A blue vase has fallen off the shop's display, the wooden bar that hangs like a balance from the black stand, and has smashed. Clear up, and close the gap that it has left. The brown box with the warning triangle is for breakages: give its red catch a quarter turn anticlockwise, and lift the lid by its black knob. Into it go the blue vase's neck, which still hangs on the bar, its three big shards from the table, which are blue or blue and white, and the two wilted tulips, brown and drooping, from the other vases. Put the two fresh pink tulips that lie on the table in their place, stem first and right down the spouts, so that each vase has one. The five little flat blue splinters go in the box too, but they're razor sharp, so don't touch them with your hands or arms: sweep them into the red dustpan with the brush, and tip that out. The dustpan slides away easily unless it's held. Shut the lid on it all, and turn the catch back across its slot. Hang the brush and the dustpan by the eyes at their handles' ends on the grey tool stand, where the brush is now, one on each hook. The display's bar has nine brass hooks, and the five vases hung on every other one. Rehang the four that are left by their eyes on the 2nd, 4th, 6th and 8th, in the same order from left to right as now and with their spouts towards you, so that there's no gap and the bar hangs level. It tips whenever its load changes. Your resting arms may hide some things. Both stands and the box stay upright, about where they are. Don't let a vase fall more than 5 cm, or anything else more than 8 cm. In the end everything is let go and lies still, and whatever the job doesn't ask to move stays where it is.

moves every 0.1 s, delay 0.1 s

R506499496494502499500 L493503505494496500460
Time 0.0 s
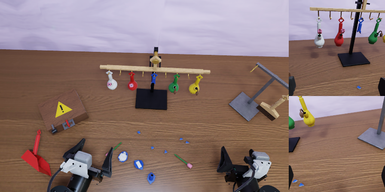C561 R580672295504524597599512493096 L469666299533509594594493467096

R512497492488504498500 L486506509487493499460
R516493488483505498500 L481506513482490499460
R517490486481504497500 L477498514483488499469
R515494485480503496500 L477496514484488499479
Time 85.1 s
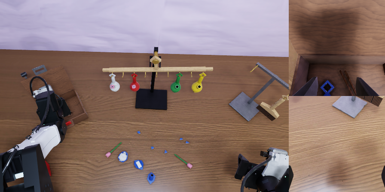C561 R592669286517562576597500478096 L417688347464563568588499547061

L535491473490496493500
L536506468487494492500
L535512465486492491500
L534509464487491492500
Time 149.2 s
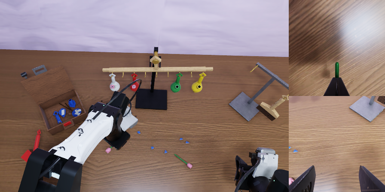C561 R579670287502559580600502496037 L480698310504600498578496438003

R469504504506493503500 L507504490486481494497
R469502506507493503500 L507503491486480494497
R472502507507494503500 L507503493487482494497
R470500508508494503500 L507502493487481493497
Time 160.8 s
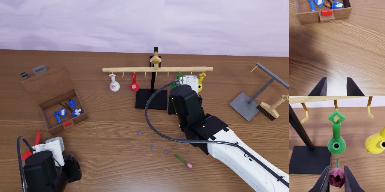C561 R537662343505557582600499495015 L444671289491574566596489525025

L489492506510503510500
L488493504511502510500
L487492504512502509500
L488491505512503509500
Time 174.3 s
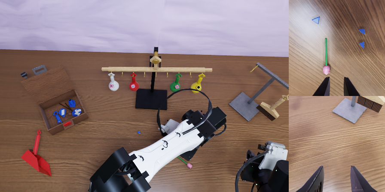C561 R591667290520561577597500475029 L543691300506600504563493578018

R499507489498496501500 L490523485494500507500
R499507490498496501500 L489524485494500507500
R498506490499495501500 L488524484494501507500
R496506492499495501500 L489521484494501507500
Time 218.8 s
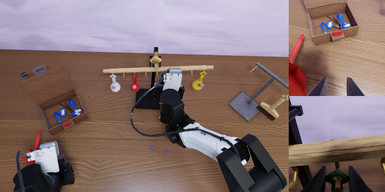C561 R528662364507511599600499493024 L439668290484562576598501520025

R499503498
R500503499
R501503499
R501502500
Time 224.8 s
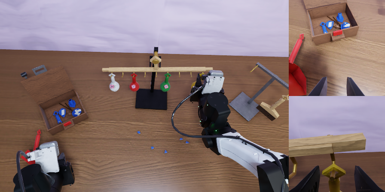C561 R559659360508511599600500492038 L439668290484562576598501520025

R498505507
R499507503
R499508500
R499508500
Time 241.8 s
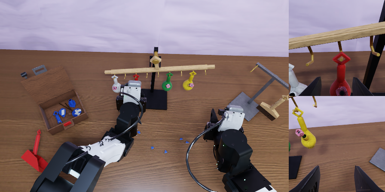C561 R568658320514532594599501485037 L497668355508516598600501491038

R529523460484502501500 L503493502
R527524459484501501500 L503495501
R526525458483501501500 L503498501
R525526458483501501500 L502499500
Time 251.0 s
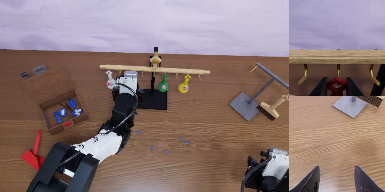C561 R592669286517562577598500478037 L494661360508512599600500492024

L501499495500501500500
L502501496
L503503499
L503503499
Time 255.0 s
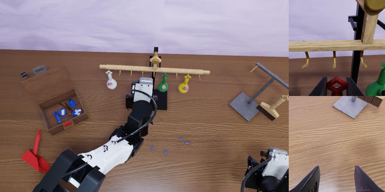C561 R592669286517562577598500478037 L505662354508515598600503491024

L498494515502498497500
L498495515502498497500
L498494512503499497500
L498494509503499497500
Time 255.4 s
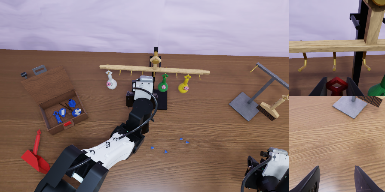C561 R592669286517562577598500478037 L505662356507516599600503492024

L498492508503499497500
L498492507502499497500
L498493507502499497500
L498493507502499497500
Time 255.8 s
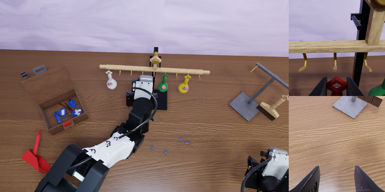C561 R592669286517562577598500478037 L505662356507515599600503492024

L499494506502499498500
L500495504
L501497502
hold
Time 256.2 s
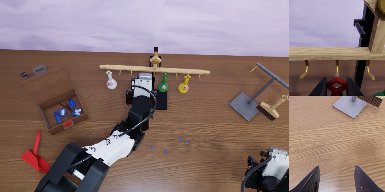C561 R592669286517562577598500478037 L505661358506513599600502493024

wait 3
L500501501
L500501503
L500502504
L500503505
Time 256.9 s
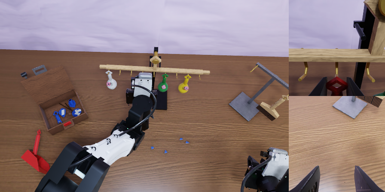C561 R592669286517562577598500478037 L505661359506513599600501493024

L500503505499499500500
L500503506
L500503506
L499505506
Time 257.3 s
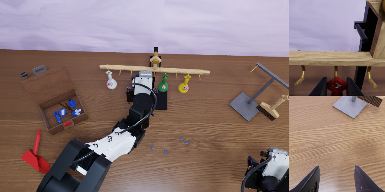C561 R592669286517562577598500478037 L505661361506513599600500494024

L499507505
L499507505
L500507505499499501500
L500507506
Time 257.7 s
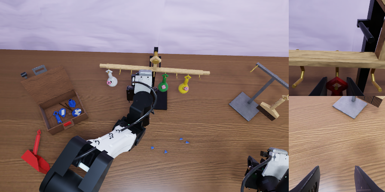C561 R592669286517562577598500478037 L505663362505513599600501495024

L501507506
L500506505
L503505503
L505504501500501500500
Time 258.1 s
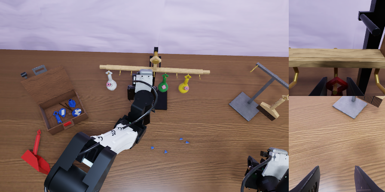C561 R592669286517562577598500478037 L505665364505514599600501495024

L507504499
L509504498501502500500
L508503498
L505503498
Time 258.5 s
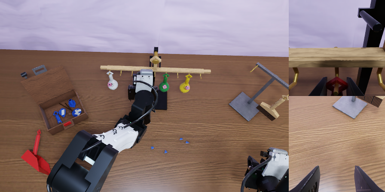C561 R592669286517562577598500478037 L506666365505513599600500495024

L504502498
L504503498
L504503498
L504503498
L504503498
L503503498
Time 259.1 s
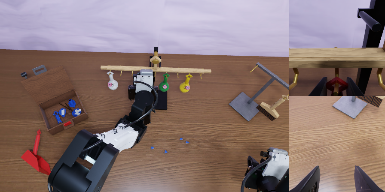C561 R592669286517562577598500478037 L506666365505512599600500495024

L503502498
L501502499
hold
hold
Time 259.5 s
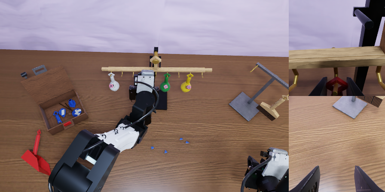C561 R592669286517562577598500478037 L507666365506513599600500494024

hold
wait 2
L500501499499500500514
L500501499499500500514
L500501499499500500510
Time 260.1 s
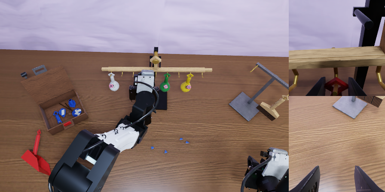C561 R592669286517562577598500478037 L507666365506513599600500494037

hold
hold
hold
hold
hold
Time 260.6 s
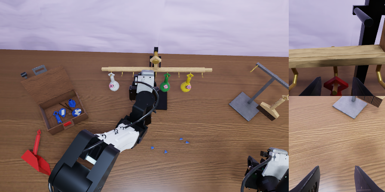C561 R592669286517562577598500478037 L507666365506513599600501494038

L499499493
L499498487
L498497478
L497490473
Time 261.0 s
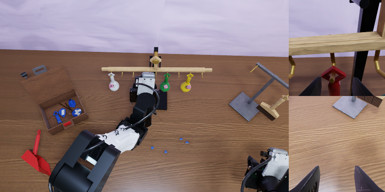C561 R592669286517562577598500478037 L508670361508517598600503492038

L493481466504498498500
L489478462505497497500
L489479472505497496500
L477483480505496496500
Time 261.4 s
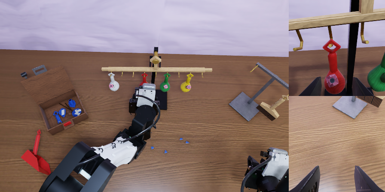C561 R592669286517562577598500478038 L507669349509518598599504490038

L466487484505496496500
L459491483504497497500
L454489492504497497500
L455486501505499497500
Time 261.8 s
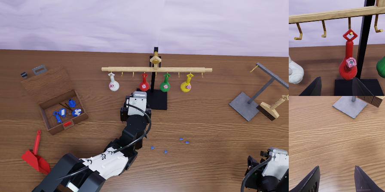C561 R592669286517562577598500478038 L496669344506518598600503494038

L456488506505501497500
L459491509505502498500
L465491511505503499500
L473490511505504499500
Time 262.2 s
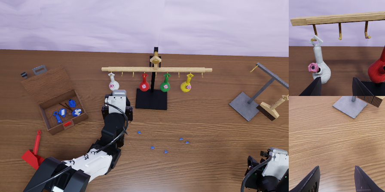C561 R592669286517562577598500478038 L481669348503517598600500497038

L479491509504504500500
L487493506503504500500
L494494509503503500500
L498494511503502500500
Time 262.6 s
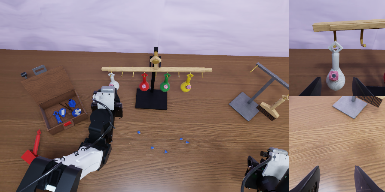C561 R592669286517562577598500478038 L475669350506516599600499494038

L498494514503501501500
L497493515503501501500
L496492514503500501500
L496493514503500501500
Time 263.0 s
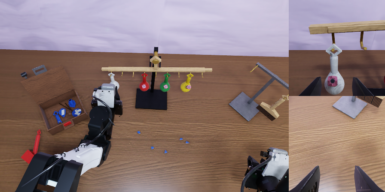C561 R592669286517562577598500478038 L476669353507516599600499493038

L497495513
L496496512
L496496509
L496496507
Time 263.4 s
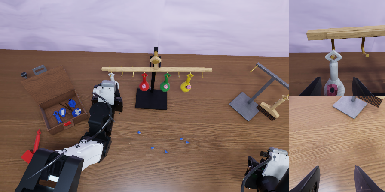C561 R592669286517562577598500478038 L476668356508515599600499492038

L496497505
L496497505
L496496504
L496496504
L496497504
L498498503
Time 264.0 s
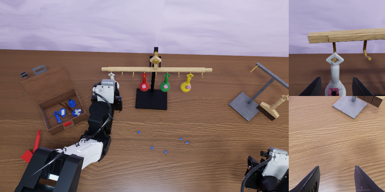C561 R592669286517562577598500478038 L475668357507514599600500493038

L499498501
L500497500
L500497500
L500497500
L500497500
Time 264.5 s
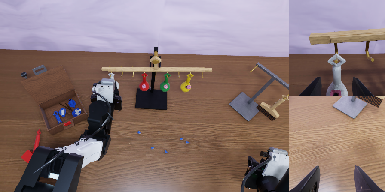C561 R592669286517562577598500478038 L475668357507514599600500493038

hold
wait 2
L500499507
L500499514
L500501518
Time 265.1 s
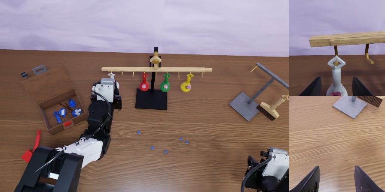C561 R592669286517562577598500478038 L475666359507512599600500493038

L500505517499499500500
L500509513
L501509511
L500508510
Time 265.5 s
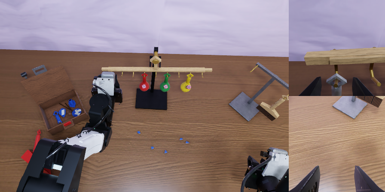C561 R592669286517562577598500478038 L476666364507511599600500493038

L500508511497500500500
L499509507496500500500
L499511503496500500500
L500512500496500500500
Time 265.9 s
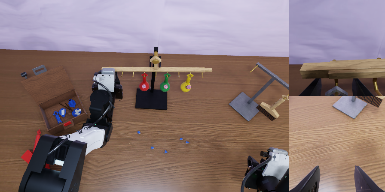C561 R592669286517562577598500478038 L475665367506510599600500494038

L500512500496500500500
L500511500496500500500
L500511500496500500500
L500510500497500500480
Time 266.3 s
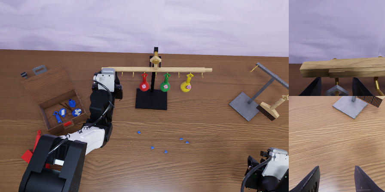C561 R592669286517562577598500478038 L475666367506511599600500493038

L500507500498500500480
L500503500499500500490
L499501500499499500494
L499501500499499500494
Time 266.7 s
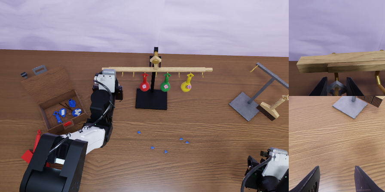C561 R592669286517562577598500478038 L476667367507513599600500493024

L499501500499499500494
L499500500500499500504
hold
L498496499
L496492500
L494489500
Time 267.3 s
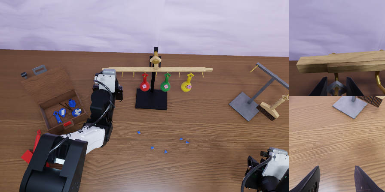C561 R592669286517562577598500478038 L476668367507513599600500492024

L493485499
L491481499
L489478499
L489476499
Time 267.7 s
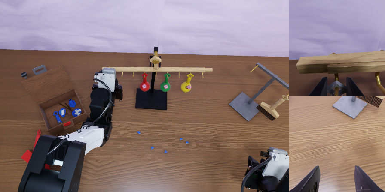C561 R592669286517562577598500478038 L475666367508515599600500492024

L490476499
L490476499
L490476499
L491475499
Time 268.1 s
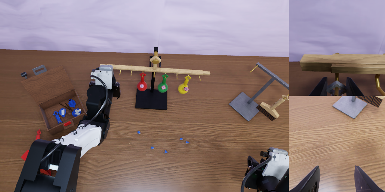C561 R592669286517562577598500478038 L473663367507516598600500493024

L491474498
L491473499
L490472499503499500500
L490472499503499500500
